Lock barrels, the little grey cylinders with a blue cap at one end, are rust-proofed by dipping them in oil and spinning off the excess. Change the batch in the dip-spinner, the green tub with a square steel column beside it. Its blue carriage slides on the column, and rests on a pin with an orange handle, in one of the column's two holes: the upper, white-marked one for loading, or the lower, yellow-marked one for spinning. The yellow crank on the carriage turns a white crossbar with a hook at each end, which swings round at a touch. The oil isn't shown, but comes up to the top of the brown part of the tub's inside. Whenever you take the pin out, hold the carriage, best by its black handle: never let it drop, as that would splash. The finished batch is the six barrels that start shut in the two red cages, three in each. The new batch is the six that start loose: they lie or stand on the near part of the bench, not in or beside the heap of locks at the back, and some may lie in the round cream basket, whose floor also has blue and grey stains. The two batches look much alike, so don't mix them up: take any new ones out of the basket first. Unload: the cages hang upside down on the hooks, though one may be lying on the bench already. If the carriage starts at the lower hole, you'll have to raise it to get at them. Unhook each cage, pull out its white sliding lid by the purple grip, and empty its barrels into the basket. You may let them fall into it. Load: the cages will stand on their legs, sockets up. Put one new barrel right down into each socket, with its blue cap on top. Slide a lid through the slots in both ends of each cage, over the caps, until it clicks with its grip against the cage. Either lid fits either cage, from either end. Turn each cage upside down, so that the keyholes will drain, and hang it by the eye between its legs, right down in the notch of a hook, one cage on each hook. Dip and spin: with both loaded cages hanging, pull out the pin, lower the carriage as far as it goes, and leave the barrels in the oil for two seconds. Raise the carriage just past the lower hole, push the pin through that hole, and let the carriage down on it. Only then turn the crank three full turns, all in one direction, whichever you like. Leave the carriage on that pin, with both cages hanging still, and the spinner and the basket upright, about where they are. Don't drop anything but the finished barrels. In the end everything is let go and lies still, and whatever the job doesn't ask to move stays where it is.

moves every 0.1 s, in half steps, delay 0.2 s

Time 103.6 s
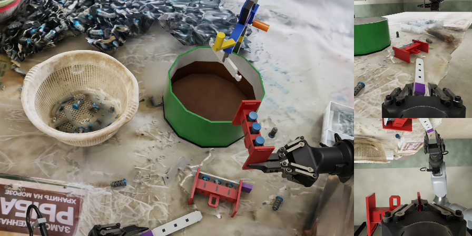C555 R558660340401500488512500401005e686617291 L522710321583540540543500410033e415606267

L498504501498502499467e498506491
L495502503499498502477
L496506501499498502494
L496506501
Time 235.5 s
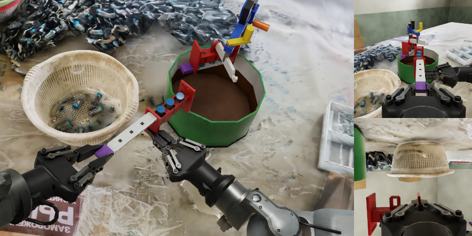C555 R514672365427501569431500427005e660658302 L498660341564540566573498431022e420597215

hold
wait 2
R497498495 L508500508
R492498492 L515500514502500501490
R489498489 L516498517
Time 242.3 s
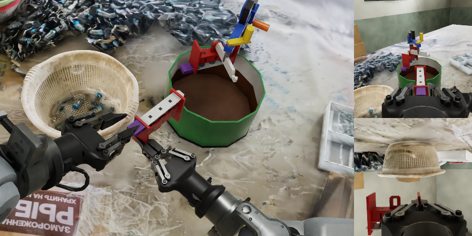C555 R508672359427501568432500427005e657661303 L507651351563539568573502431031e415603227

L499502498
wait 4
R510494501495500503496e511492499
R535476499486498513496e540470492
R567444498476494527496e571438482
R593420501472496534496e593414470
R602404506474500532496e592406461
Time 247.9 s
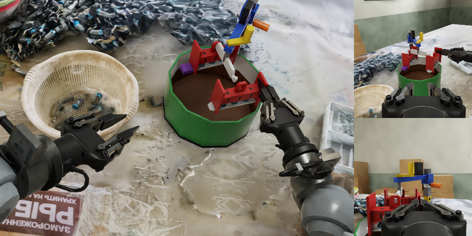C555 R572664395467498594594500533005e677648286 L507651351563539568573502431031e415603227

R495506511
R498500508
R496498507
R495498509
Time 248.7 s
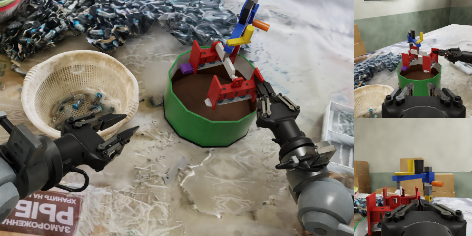C555 R570665399466499594594501534005e676650288 L507651351563539568573502431031e415603227

R495498509
R495498509
R496498507
R495498509
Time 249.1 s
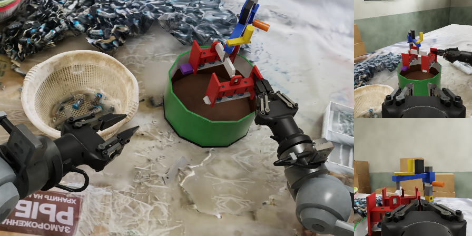C555 R570665400466499594594501534005e675650288 L507651351563539568573502431031e415603227

R495498509
R495498509
R496498505
hold
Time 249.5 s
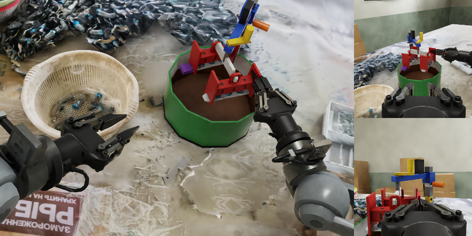C555 R569665402466499594594501534005e674651289 L507651351563539568573502431031e415603227

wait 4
R500504500
R500510500
R500512500500496500496
R498516499
R504512501498498499516
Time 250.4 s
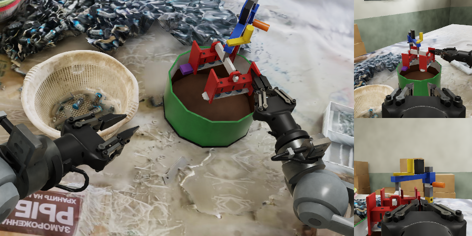C555 R569665403466498594594501534005e674651289 L507651351563539568573502431031e415603227

R501508498498500499516
R502502499500500500514
hold
hold
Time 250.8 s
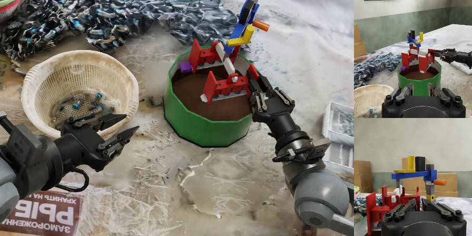C555 R569667403464499593593501536017e674651289 L507651351563539568573502431031e415603227

R501504498
R501504498
R505504489
R508504479
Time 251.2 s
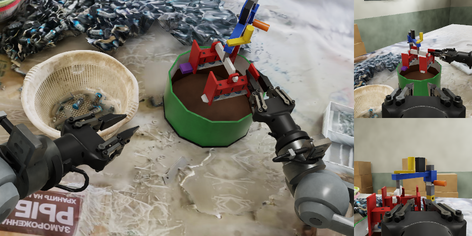C555 R569666403464498593593501536020e674651289 L507651351563539568573502431031e415603227

R509506474
R509506475
R508506477
R508506479
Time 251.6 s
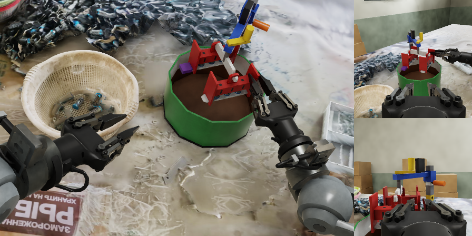C555 R570666399464498593593501536020e676650287 L507651351563539568573502431031e415603227

R507506481
R507506483
R506504485
R506506487
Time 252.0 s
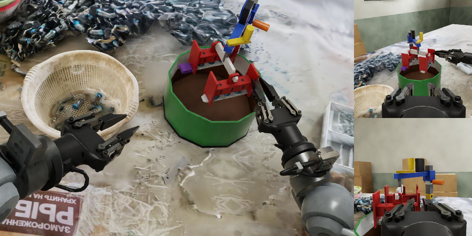C555 R571666396464498593593501536020e678648286 L507651351563539568573502431031e415603227

R506496485499500498508
R507488481499500498508
R508482477500500500506
R509486484
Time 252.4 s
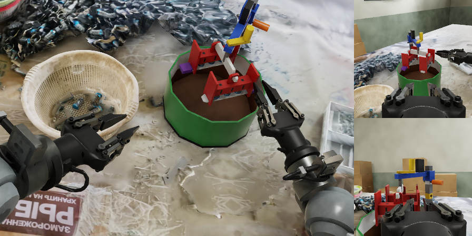C555 R572665393464499593593500536024e679646284 L507651351563539568573502431031e415603227

R505496491
R503500497
R502504499
R502504499
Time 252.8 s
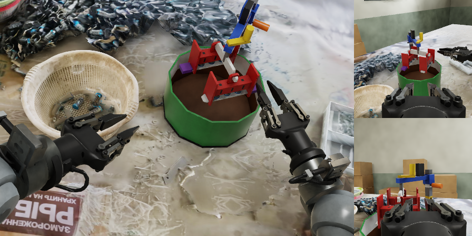C555 R573663391464498593593501536027e681644283 L507651351563539568573502431031e415603227

R502504499
R502504499
R502504499
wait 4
L500500506499498498500e498502506
L502498523499496496500e494508521
L504496547498494493500e491518547
L505492570496492491500e488524572
L513490589495490488500e489526592
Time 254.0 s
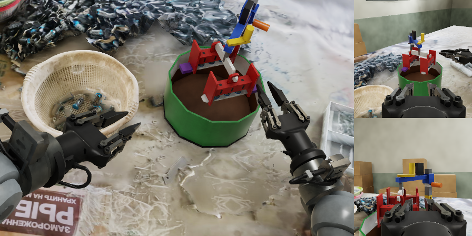C555 R573663391464499593593500536027e681644283 L508651354562538568574499433031e415604231

L521492603491488487500e494524612
L531494612489488489500e503518632
L543494620488490492500e514508643
L556494621487490496500e528496653
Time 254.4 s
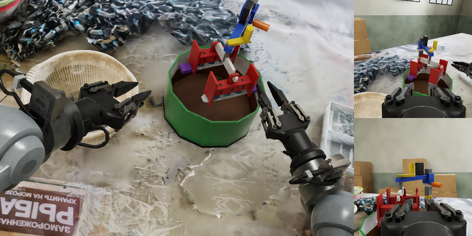C555 R573663391464499593593500536027e681644283 L512650372561537570578489439031e414609251

L567492618485490500500e542482655
L577490611484490504500e557466653
L584488600485492510500e573452647
L586486588487492515500e585440634
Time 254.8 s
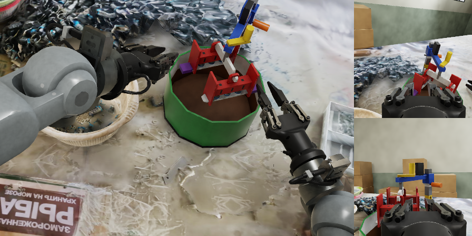C555 R573663391464499593593500536027e681644283 L526649395557543570582480446031e420607281

L584480577491492518500e594434617
L582478564492492521500e601430601
L577476552494492521500e602428582
L568474540494494521500e598432565
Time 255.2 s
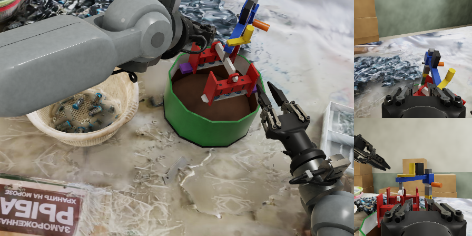C555 R573663391464499593593500536027e681644283 L544647410548556568586484452031e437596307

L555474532497494520500e589440547
L542474526500494516500e574450533
L531482517501496513500e555464519
L516488511502498509500e532478511
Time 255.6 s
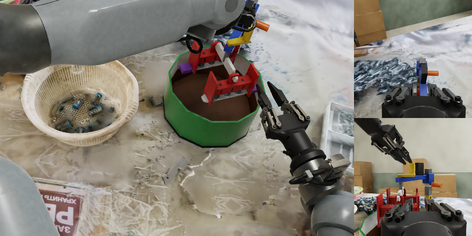C555 R573663391464499593593500536027e681644283 L558643417537564567590494456031e456584320

L504494507e513490504
L499498504
hold
hold
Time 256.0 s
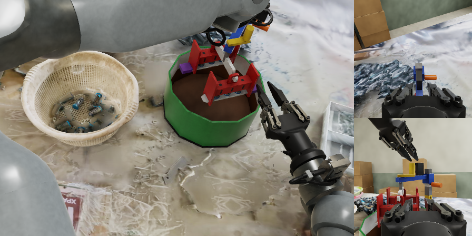C555 R573663391464499593593500536027e681644283 L561641419533566568590499457031e462579322

hold
R505490504499494498500
R509480507497486497500
R517466513497482495500
R521466514500482494500
R523466515500482494500
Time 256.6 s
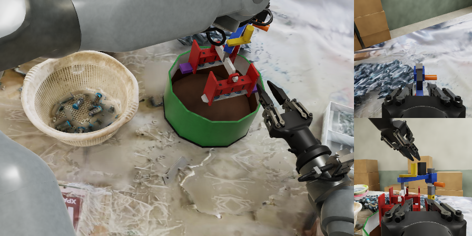C555 R573662391457502590590501543027e684638282 L561641419533566568590499457031e462579322

R522470517497482495500
R524468519500482494500
R522472519500484494500
R522480525500486494500
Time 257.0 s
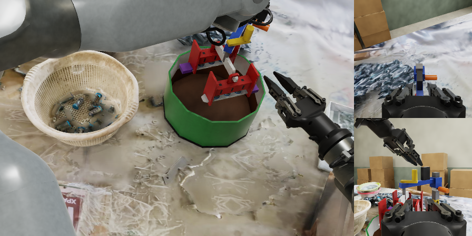C555 R575656392445505583583500556027e689626279 L561641419533566568590499457031e462579322

R519484530499484496500
R520486533497484495500
R519484534497486495500
R514484525501492498500
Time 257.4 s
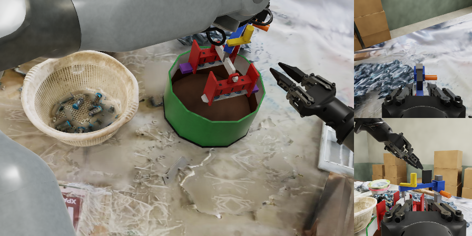C555 R578654396434509575575499566027e690621277 L561641419533566568590499457031e462579322

R511490526501494498500
R505500526499488498500
R509496534501488498500
R509496536499490498500
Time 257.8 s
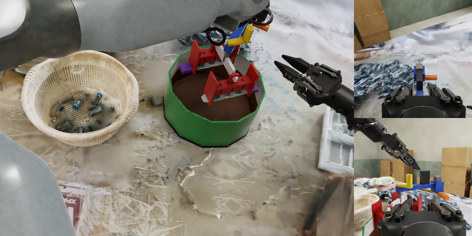C555 R580653400429512569570498572027e690620278 L561641419533566568590499457031e462579322

R507498535499490498500
R505494533500490500500
R505500533498490499500
R504502532499490498500
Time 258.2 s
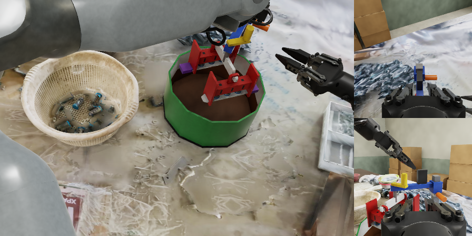C555 R581654406424514563563498577027e688624282 L561641419533566568590499457031e462579322

R505500535501492498500
R503500534500492500500
R503502534498492499500
R503502534498492499500
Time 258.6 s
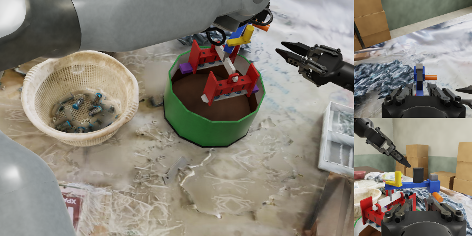C555 R582655411420516557558498582027e686627287 L561641419533566568590499457031e462579322

R504502532500492500500
R502504530500492500500
R501504527499492498500
R501502525499494498500
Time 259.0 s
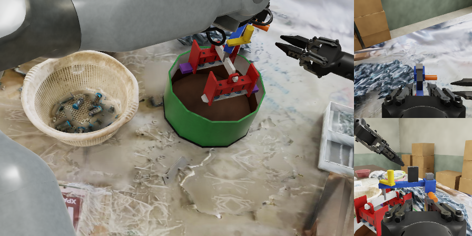C555 R583656417416517552553499585027e683631292 L561641419533566568590499457031e462579322

R502500523500494500500
R500504521
R501504519500496500500
R498502514498494499500
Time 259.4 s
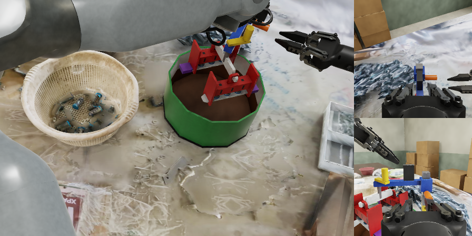C555 R584657421414519548549499587027e679633297 L561641419533566568590499457031e462579322

R500500516
R500500516500496500500
R499502512
R499500512500496500500
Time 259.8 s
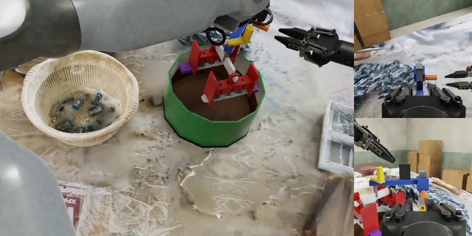C555 R584658424413519545546500589027e677634301 L561641419533566568590499457031e462579322

R499500510
R501500513500498500500
R499500510501496498500
R497500510
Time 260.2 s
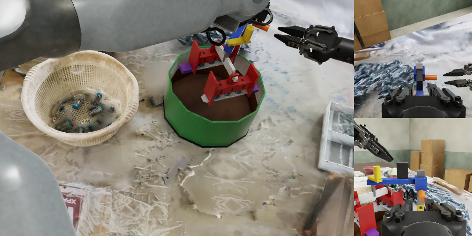C555 R584659426412520543544500590027e675635304 L561641419533566568590499457031e462579322

R499498510500498500500
R500502508498496499500
R499502510
R499500512
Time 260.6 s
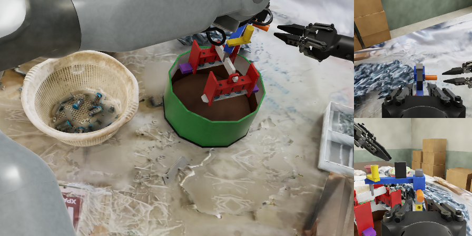C555 R584659428411520541542499591027e673635306 L561641419533566568590499457031e462579322

R498500508500496500500
R499500504
R499498504
hold
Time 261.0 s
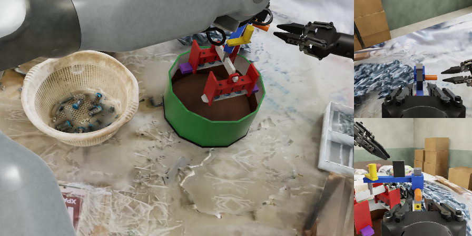C555 R584660429411521540541500591027e671635308 L561641419533566568590499457031e462579322

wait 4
R491500504 L502506507
R483502508 L504514514
R481504509 L506518516
R483506508 L506518516e520486503
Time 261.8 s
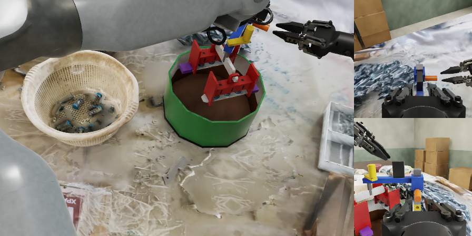C555 R583660430410521539540500592027e671635309 L562641420533566568590499457031e463579323

R485504508 L506514516e520480502
R486504506 L502510515
R488502507 L501508513
R490504506 L503508511
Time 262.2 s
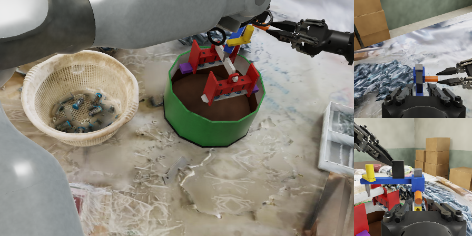C555 R580661431410521539540500592027e669636311 L563644422533566568590499457031e466578324

R490502506 L504510509
R490502506 L504510509e514488502
R492502506 L504510507e515486500
R492502506498502501500 L500506508
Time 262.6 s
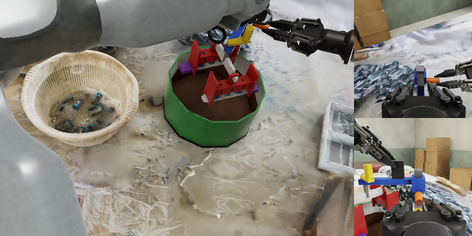C555 R578661432410521539540500592027e668636312 L564646424533566568590499457031e468578325

R495502505 L500504508
R493502502 L502504507
R493502502 L503506505
R491502504 L505508505
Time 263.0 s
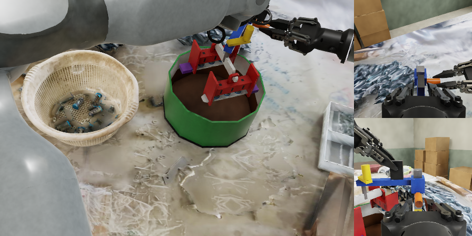C555 R577661433410521539540500591027e667637313 L564647426532566568590499457031e470577325

R495502503 L503506505
R497502503500500500473 L501504502499498498469
R501502502500500500473 L500504500499498498469e504492499
R500500500500500500483 L500502500500500500479e504492499
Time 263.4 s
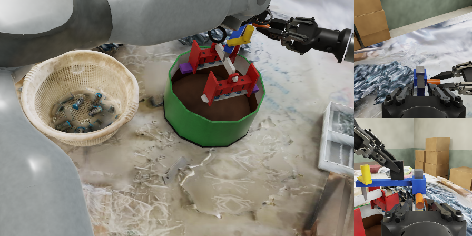C555 R575662433410521539540501592023e666637313 L564647427532566568591499458026e471577325

R500500500500500500485 L500502500500500500487
R500500500500500500485 L500502500500500500487
R500500500500500500485 L500502500500500500486
L500498500
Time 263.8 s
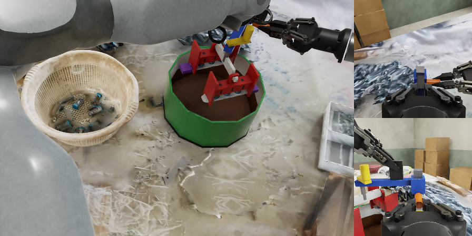C555 R575662433410521539540501592016e666637313 L565648427532566568591499458014e471576325

L500494500
L500494500
L500492500
L500488500
L500488500
L500492500
L500494500
L500494500
L500494500
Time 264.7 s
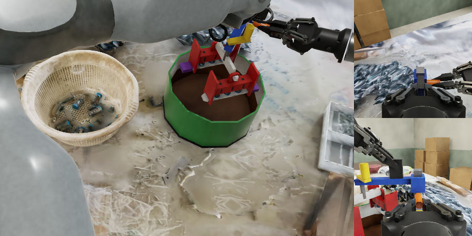C555 R575662433410521539540501592016e666637313 L564647427532566568591499458014e472575325

L500494500
L499494502
L499496502
hold
Le503492497
Le503492497
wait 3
R512500495
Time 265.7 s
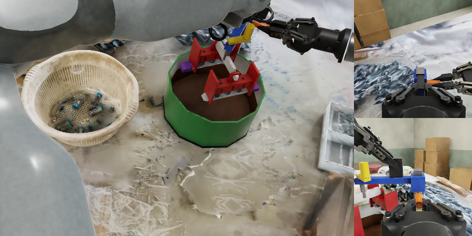C555 R575662433410521539540501592016e666637313 L564646427532566568591499458014e472574325

R521500491
R530500488
R530500488
R521500491
R521500491
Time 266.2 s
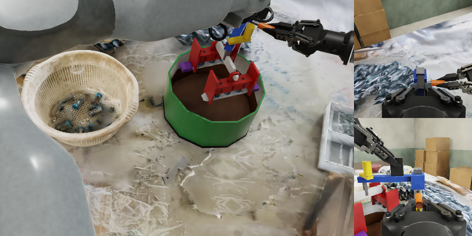C555 R579662431410521539540501592016e668637312 L564646427532566568591499458014e472574325

R526500489
R533500486
R530500488
R521498491
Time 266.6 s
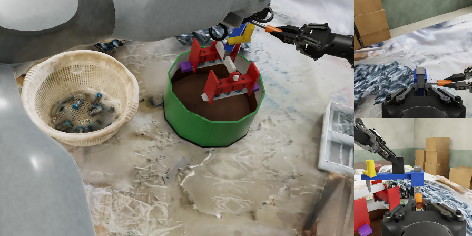C555 R583662429410521539540501592016e670636309 L565646427532566568591499458014e472574325

R509504496 L500510500
R502510499 L500522500
R501516498 L500532500
R501518498 L500534500
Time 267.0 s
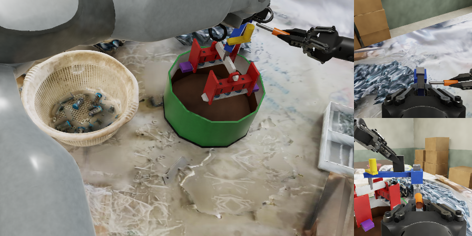C555 R587662428410521539540500592016e672635308 L565647427532566568591498458014e472575325

R501518498 L500532500
R500518500 L500532500
R498512499 L500520500
R498512499 L500520500
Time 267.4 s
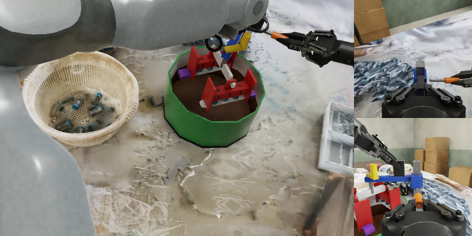C555 R587665428410520539540500591016e671636308 L565653427532566568591498458014e472577326

R501514498500502500490 L500526500
R501518498 L500534500
R501518498 L500532500
R502516501 L500532500
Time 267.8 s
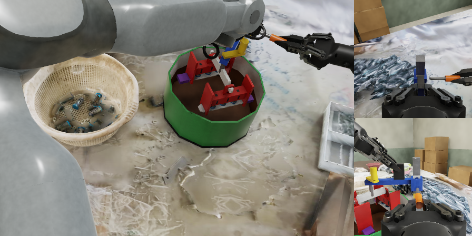C555 R587668428411521540541500591016e671637308 L565658427532566568591498458014e472580327

R500516500 L500530500
R500512500 L500522500e495526505
R500512500 L500520500e493528504
R501512498 L500520500
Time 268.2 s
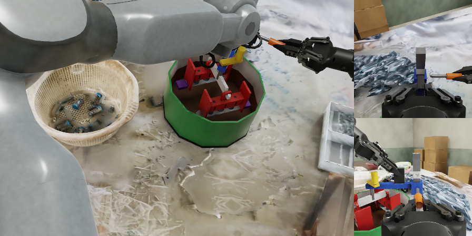C555 R587670428411520540541500591016e671638307 L565663427532566568591498458014e473583328

R499514498500502500490 L500520500
R501512498 L500518500
R501510498 L500518500
R502508501 L500516500
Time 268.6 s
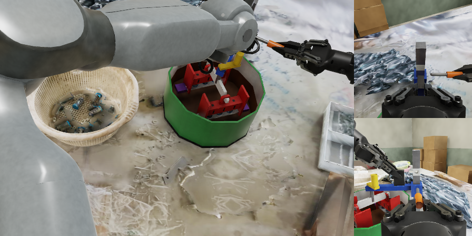C555 R587672428411520541542500591016e670639307 L565667427532566568591499458014e472587329

R502508501 L500516500e493526502
R500508500 L500514500e491528502
R500508500 L500512500
R500508500 L500510500
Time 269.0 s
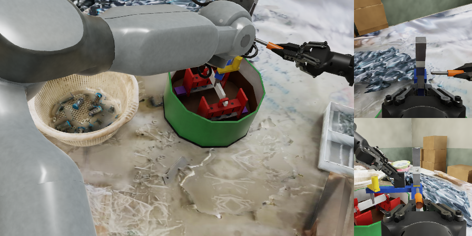C555 R587673428411520541542500591016e670639307 L565670427532566568591499458014e472589329

R499508498 L500510500
R499506498 L500510500
R500506500 L500512500
R500506500 L500512500
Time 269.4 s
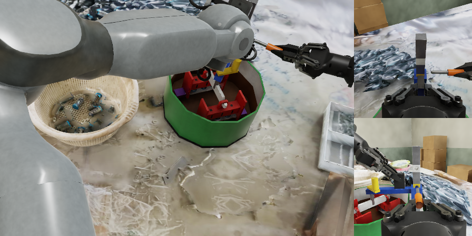C555 R587675428411520541542500591016e670640307 L565671427532566568591499458014e471591329

R500504500 L500512500e494522500
L500510500e494522500
L500506500
L500506500
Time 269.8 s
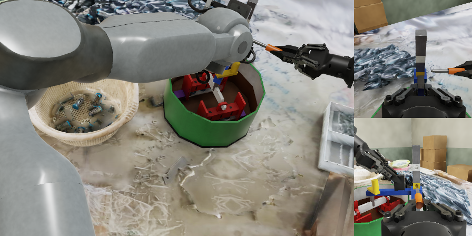C555 R587675428411520541542500591016e670640307 L565674427532566568591499458014e471593330

L500508500
L500508500
L500508500
L500508500
L501508498
L501508498
L501508498
L501508498
L501508498
L501508498
L501508498
L501508498
L501508498
L501508498
L501508498
L501508498
L501508498
L501508498
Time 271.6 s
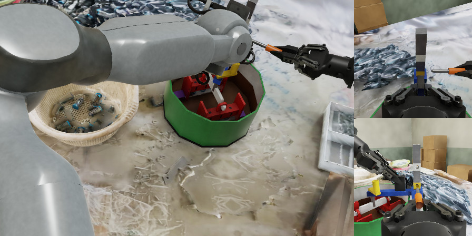C555 R587675428411520541542500591016e670640307 L565674427533566568591498458014e471595330

L501508498
L501508498
L501508498
L501508498
